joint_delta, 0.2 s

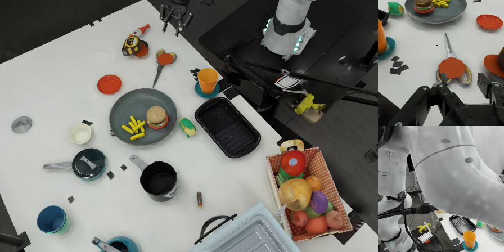R joints -46 24 -24 -139 81 115 21, 303 -343 94, 75 30 -59, 38 -92 2, 53. Camera 957 402 1023, -36 -35 -86, -70 71 0

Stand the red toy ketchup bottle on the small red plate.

R510521493576522588626499
